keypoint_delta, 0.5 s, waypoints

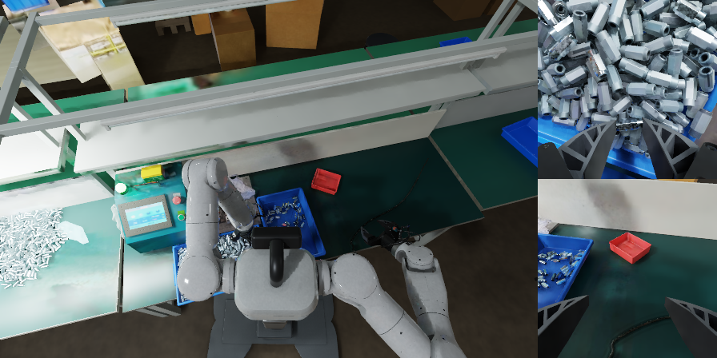R 421 1093 423, -32 56 76, 93 1 38, 80. L -106 1260 429, 6 100 -7, -58 9 81, 35. Camera 1314, -1 85 52, 100 1 0

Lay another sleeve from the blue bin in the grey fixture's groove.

L500501501519497470479503527
